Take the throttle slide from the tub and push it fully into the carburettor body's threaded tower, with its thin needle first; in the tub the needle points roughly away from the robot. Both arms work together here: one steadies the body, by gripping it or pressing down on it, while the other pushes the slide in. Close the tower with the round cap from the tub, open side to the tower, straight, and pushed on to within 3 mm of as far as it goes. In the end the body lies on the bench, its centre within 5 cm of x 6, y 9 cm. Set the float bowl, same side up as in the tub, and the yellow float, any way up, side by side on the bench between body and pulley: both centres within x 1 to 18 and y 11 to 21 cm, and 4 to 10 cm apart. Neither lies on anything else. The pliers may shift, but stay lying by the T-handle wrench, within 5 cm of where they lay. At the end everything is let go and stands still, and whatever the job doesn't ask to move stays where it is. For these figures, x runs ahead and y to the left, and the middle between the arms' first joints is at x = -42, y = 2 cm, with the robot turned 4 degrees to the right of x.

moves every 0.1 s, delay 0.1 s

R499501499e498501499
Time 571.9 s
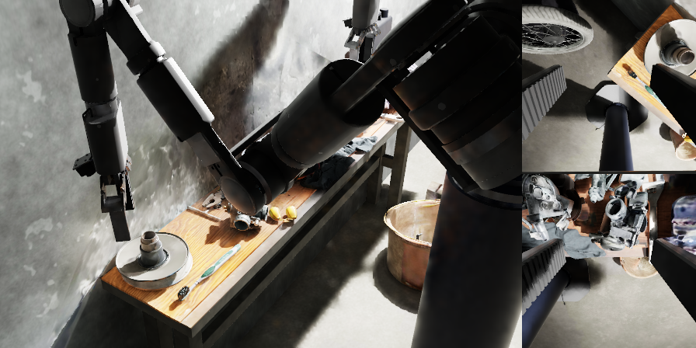C534 R565653597499600498556502583074e632611601 L449644423504600495487506599074e497620417

R494506492500503499500e493502496
R488511486500506498500e487504492
R483514480501508498500e481505489
R478517474502510498500e476506485
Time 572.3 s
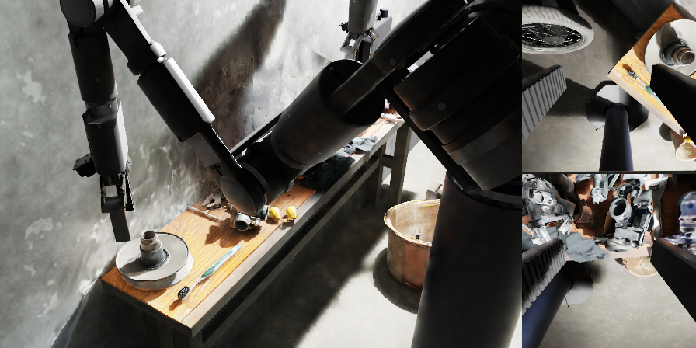C534 R562656595500600500562500579074e629613599 L449644423504600495487506599074e497620417

R474518469504510498500e471506482
R471518465505511498500e468505479
R469517462506512499500e465504476
R468516461508512500500e465503474
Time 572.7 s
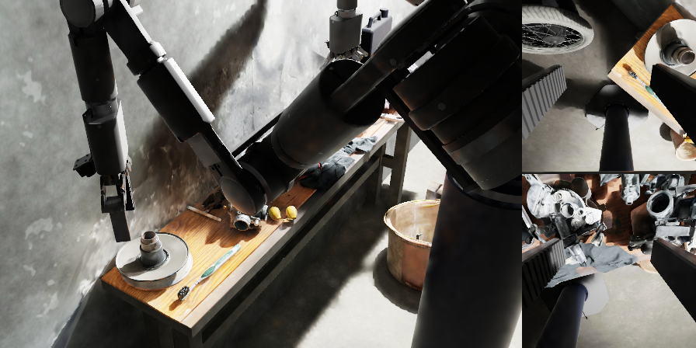C534 R551664583504600508576492564074e618615591 L449644423504600495487506599074e497620417

R467513460510512502500e464501472
R466509460511511504500e465499471
R466505461511510506500e466497471
R467501463511509508500e469496471
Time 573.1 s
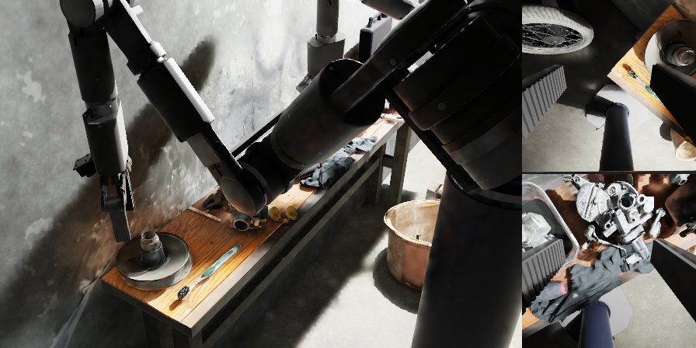C534 R537669569502597523588488545074e604615580 L449644423504600495487506599074e497620417

R469499464511507509500e471495472
R472497468510506509500e475494474
R475495473508505509500e479493477
R479494477507504508500e483494481
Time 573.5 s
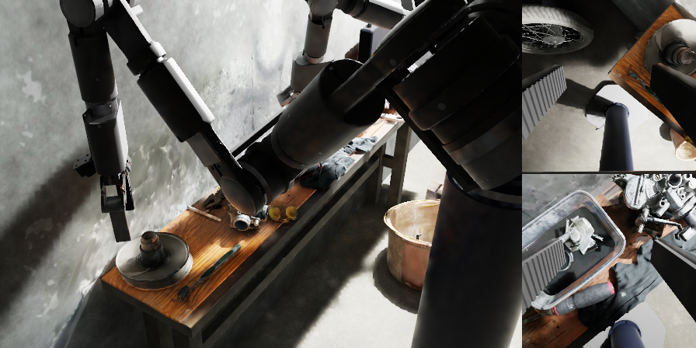C534 R525668557493592539595494531074e593613570 L449644423504600495487506599074e497620417

R485495483505502506500e487495486
R491498488502500503500e493497492
R497500494e497499496
R500501497
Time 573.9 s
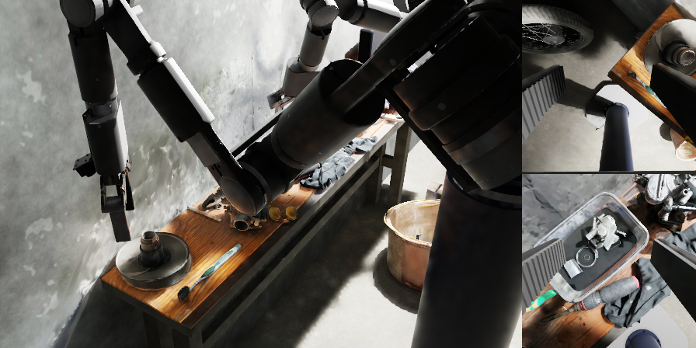C534 R519666551487589545596500528074e589611565 L449644423504600495487506599074e497620417

R500501499
R500502499
R501502498
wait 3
R497505503499495500494
R495509506499489499494
R496510508499489499500
R496510508499490499494
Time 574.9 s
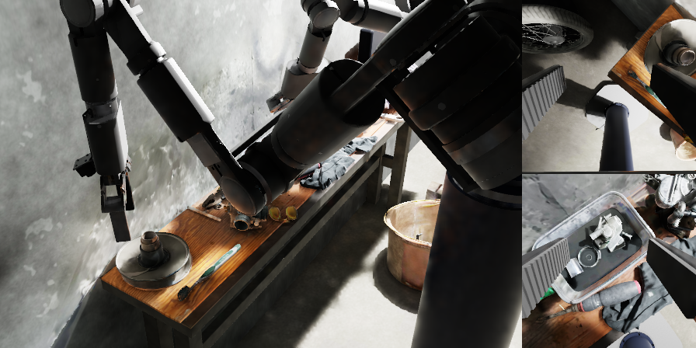C534 R517668552483589542593500537068e590611568 L449644423504600495487506599074e497620417

R497509508499491499495
R497508507499492499500
R498507506499493499500
R498506505500493500494
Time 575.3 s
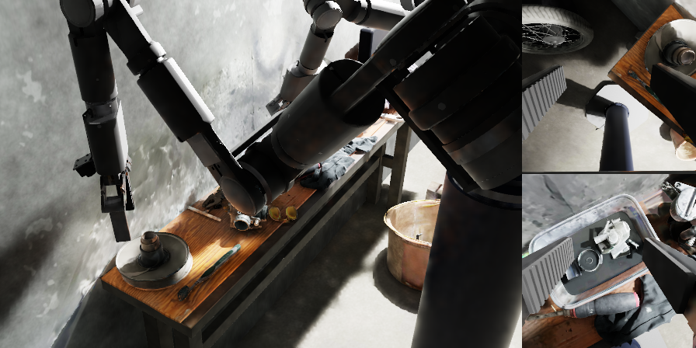C534 R515672555478590538587500550063e594611573 L449644423504600495487506599074e497620417

R498506505500493500493
R499506504499494499495
R499505505500495500500
R498505504500496500500
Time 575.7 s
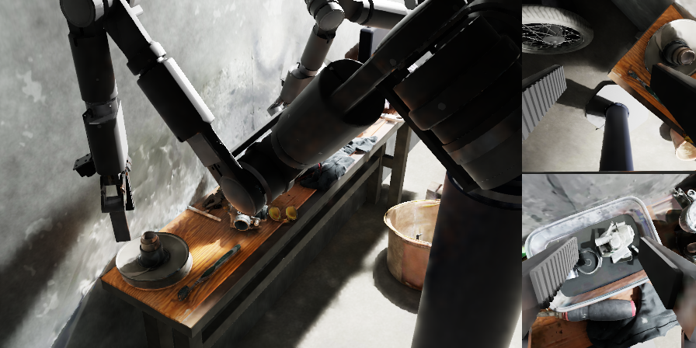C534 R514674556475590535581500559056e597612576 L449644423504600495487506599074e497620417

R499505503500496499500
R499503503500497500500
R499502503500497500494
R499503502500497500494
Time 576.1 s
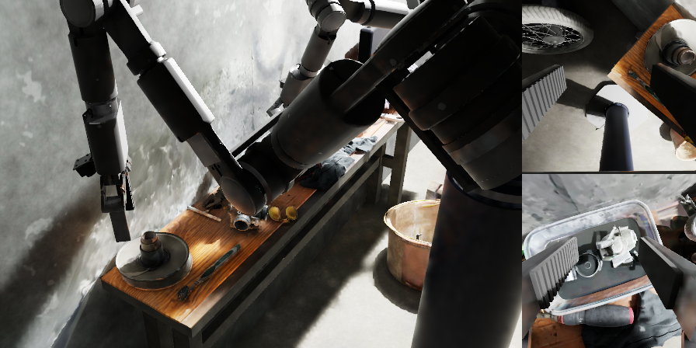C534 R513675557473590533577500563055e599612578 L449644423504600495487506599074e497620417

R499503502500497500500
R500503502500497500500
R500503502500498500500
R500502502500498500500
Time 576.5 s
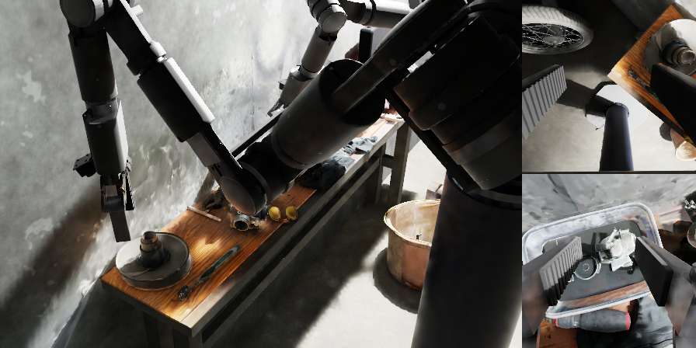C534 R513677558471590532575500567050e600611580 L449644423504600495487506599074e497620417

R499502501500498500500
R499502501500498500500
R500502501500498500500
R500502502500498500500
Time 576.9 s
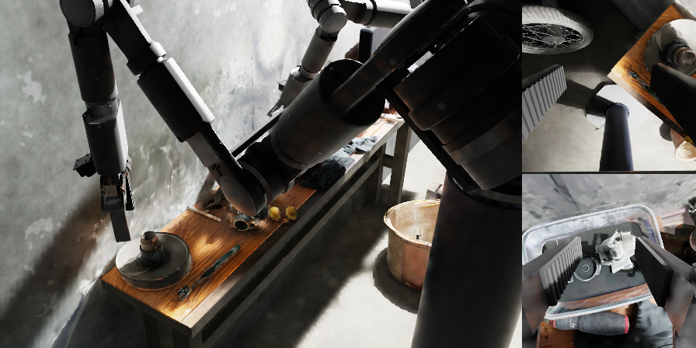C534 R512677559470590531572500569050e601611581 L449644423504600495487506599074e497620417

R500503502500498500500
R499502501500498500500
R499502501500498499500e501495505
R500502501500498500500e501495505
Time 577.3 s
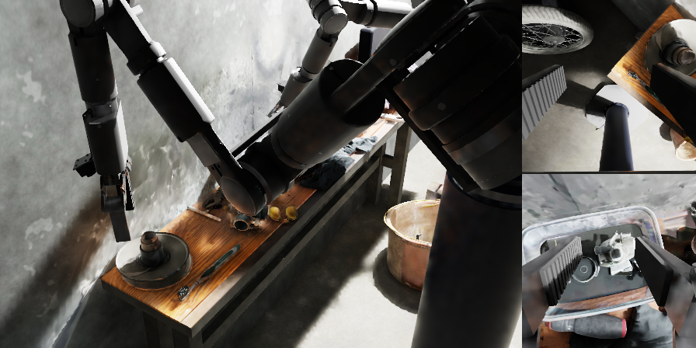C534 R512678558469591530570500572050e602611582 L449644423504600495487506599074e497620417

R499501503500498500500
R500501502
hold
hold
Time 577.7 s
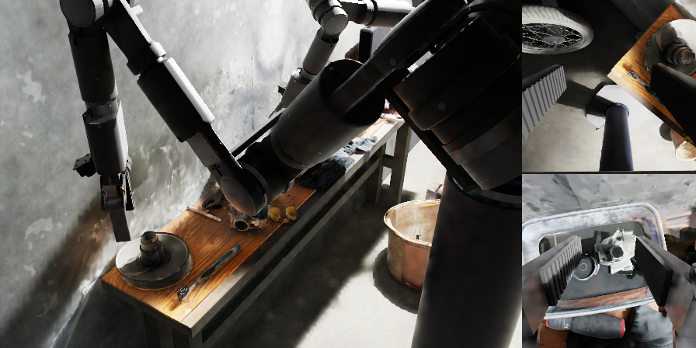C534 R512679559469591529568500573050e602610583 L449644423504600495487506599074e497620417

hold
R500501500
R500502500
R500502501
R500503501
R500503501
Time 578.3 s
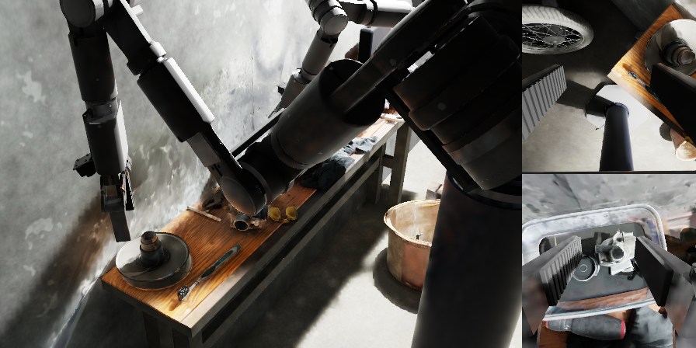C534 R512679559469591528568500573050e602610583 L449644423504600495487506599074e497620417

R501503501
R501502501
R501503501
R500503501
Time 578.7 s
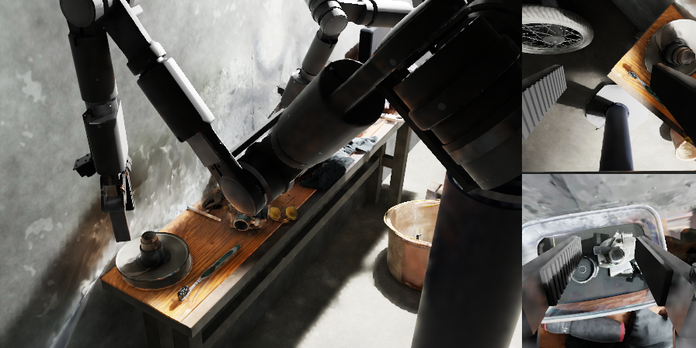C534 R512680559469591528568501573050e602611583 L449644423504600495487506599074e497620417

R500503500
R500503500
R501503501
R501502501
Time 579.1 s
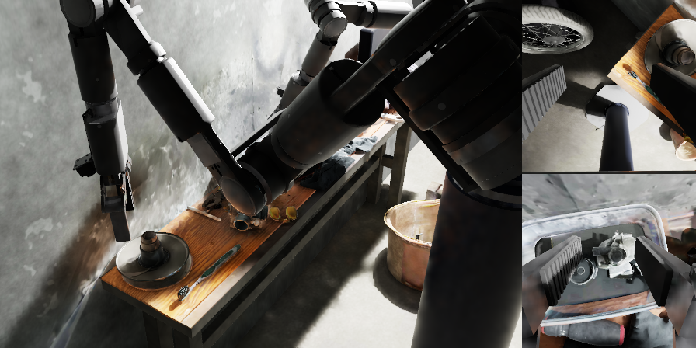C534 R512681560469591528568501573050e603611583 L449644423504600495487506599074e497620417

R500502501
R500503500
R500503500
R501503501
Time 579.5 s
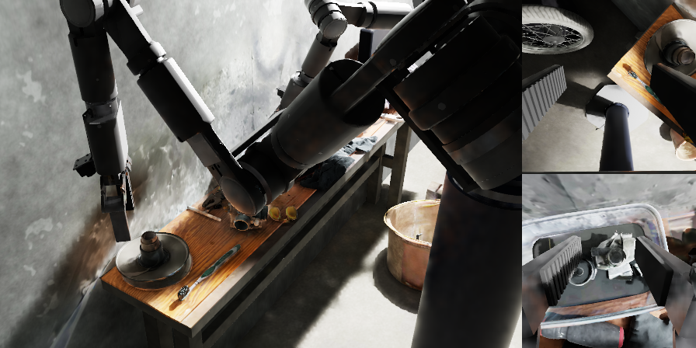C534 R512682560469591528568501573050e603611583 L449644423504600495487506599074e497620417

R501503501
R500503500
R500503500
R500503500
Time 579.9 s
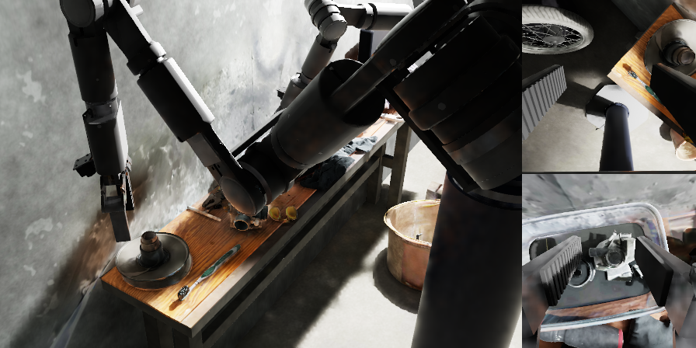C534 R512683561469591529568501573050e603612583 L449644423504600495487506599074e497620417

R501503500
R500502499
R500502499
R500502500
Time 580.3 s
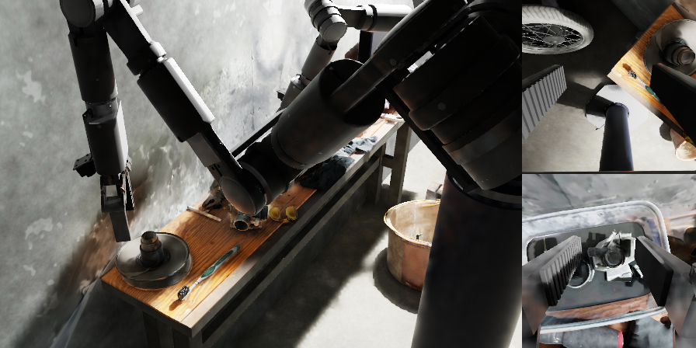C534 R512684561469591529568500573050e604612583 L449644423504600495487506599074e497620417

R501502500
R501502500
R500503500
R500503500
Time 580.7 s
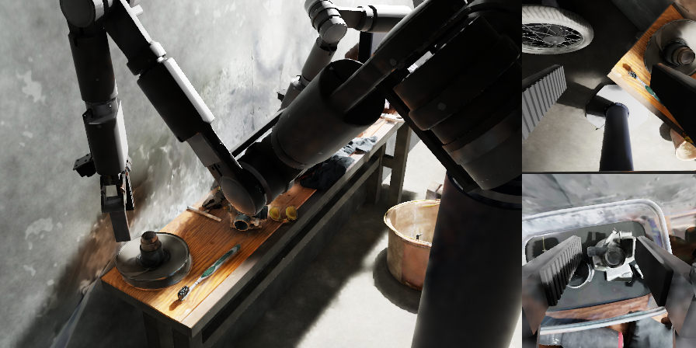C534 R512684561469591529568500573050e604612583 L449644423504600495487506599074e497620417

R500502499
hold
R500502500
R500502500
R501502499
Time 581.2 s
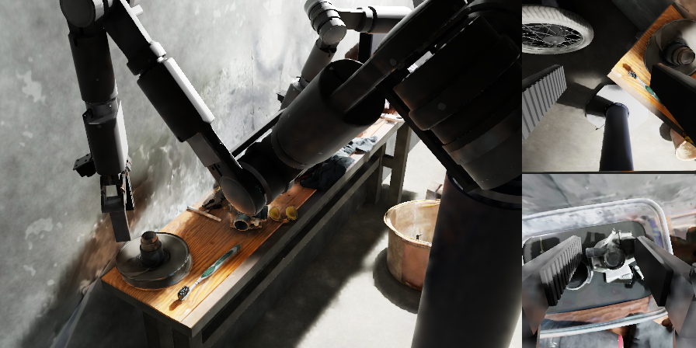C534 R512685561469591529568500573050e604612583 L449644423504600495487506599074e497620417

R501502499
R500502500
R500502500
hold
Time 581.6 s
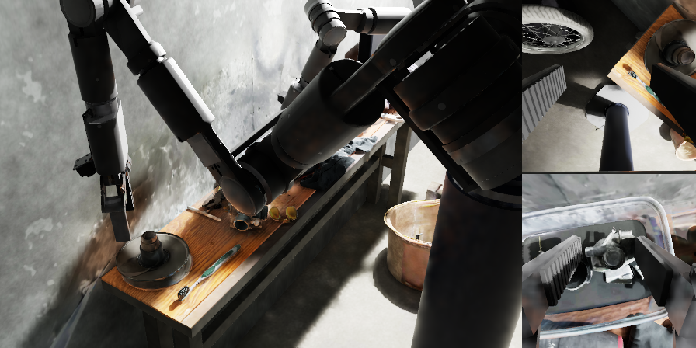C534 R512686561469591529568500573050e604613583 L449644423504600495487506599074e497620417

R500502500
R500502500
R500502499
R500502499
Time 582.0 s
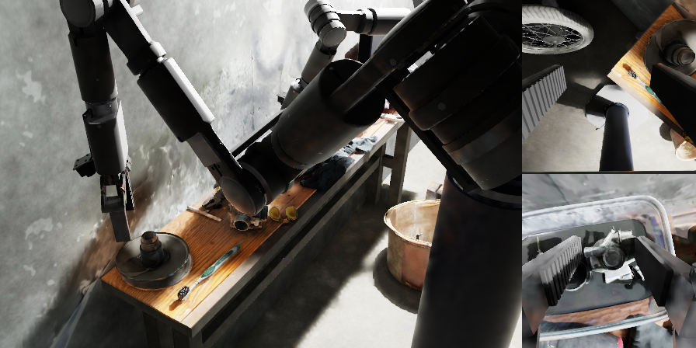C534 R512686561469591529568500573050e604613583 L449644423504600495487506599074e497620417

R500500500
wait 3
R500500500
R500498500
R500498500500500500460
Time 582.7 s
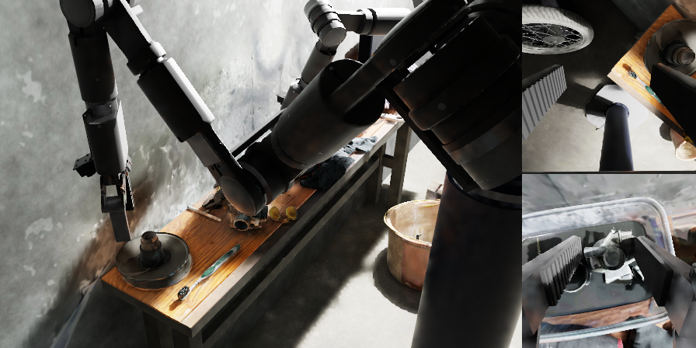C534 R512686561469590529568500573050e604613582 L449644423504600495487506599074e497620417

R500499500500500500460
R500500500500500500462
R500501500500500500463
R500500500500500500463
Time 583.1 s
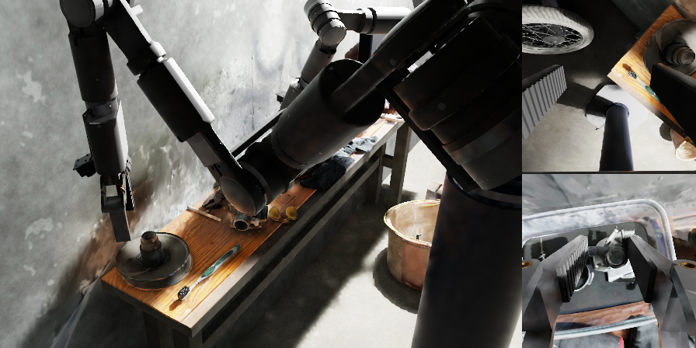C534 R511686561468590529568500573038e604612583 L449644423504600495487506599074e497620417

hold
R500478499
R499455498
R494448492
R491449485
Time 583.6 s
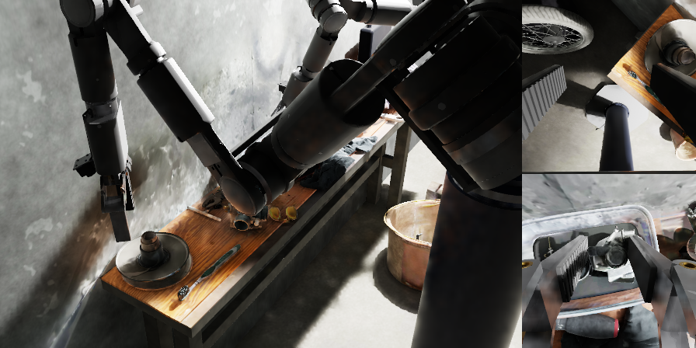C534 R513676560471591529568499573038e602609584 L449644423504600495487506599074e497620417

R493470489
R496490497
R499498498
hold
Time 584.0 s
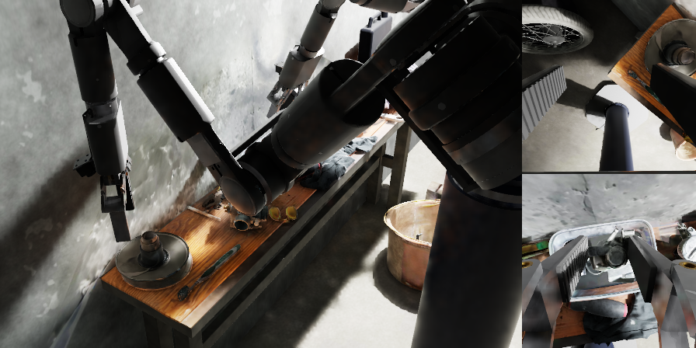C534 R510665556469591528568500573038e596604583 L449644423504600495487506599074e497620417

hold
R497501497500499500490e499500499
R489504488499494499490e494500494
R480507476498489499490e489499489
R471509462498484499490e483498482
R465510452498480498490e478496476
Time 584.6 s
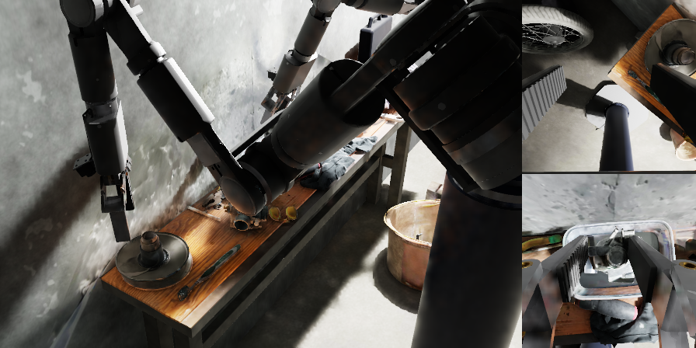C534 R505668550467592523559501581038e594604579 L449644423504600495487506599074e497620417

R461510444497478499490e476495472
R459509438497476501490e476494469
R460508435498475502490e475492466
R461506435499475502490e475491464
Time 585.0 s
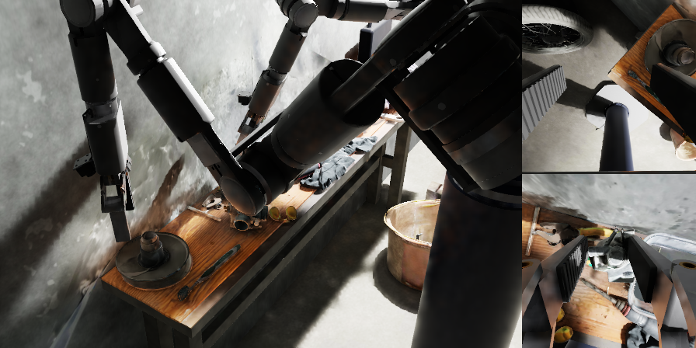C534 R488672526462592507527504596038e584602568 L449644423504600495487506599074e497620417

R462503436500476504490e477490462
R465502439500478505490e480489464
R470501445501480505490e482489466
R474498454502483505490e486490469
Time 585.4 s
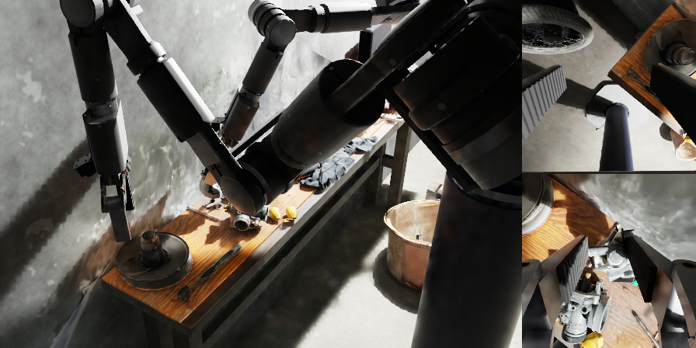C534 R472674500456590492490504599038e575598554 L449644423504600495487506599074e497620417

R479497460502486505490e489491473
R485498471501491504490e493493481
R492498483501494502490e496496489
R497499494e499499496
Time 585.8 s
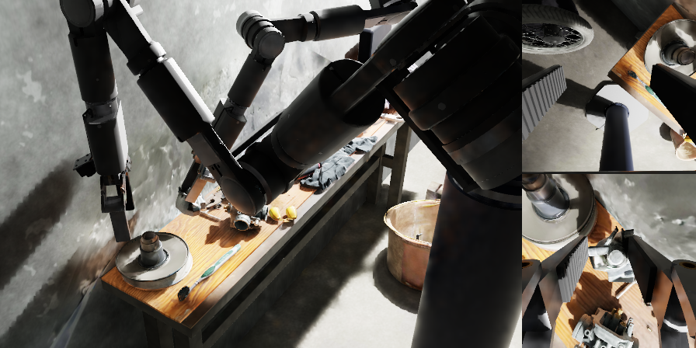C534 R464674486453587486472500596038e571595544 L449644423504600495487506599074e497620417

R499499498
hold
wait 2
R498505498
R496511496
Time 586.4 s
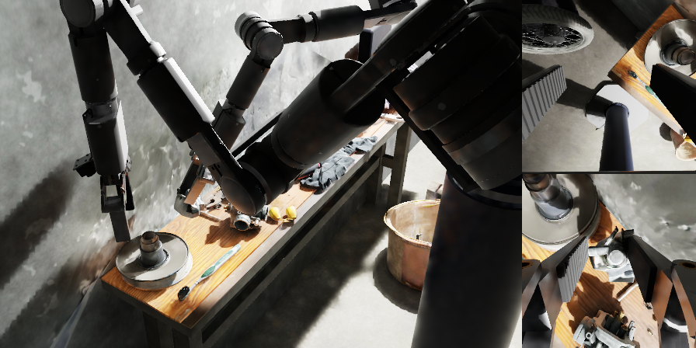C534 R464674485453587486470500596038e571595542 L449644423504600495487506599074e497620417

R496513495
R496513495
R496512494
R496512494499501500490
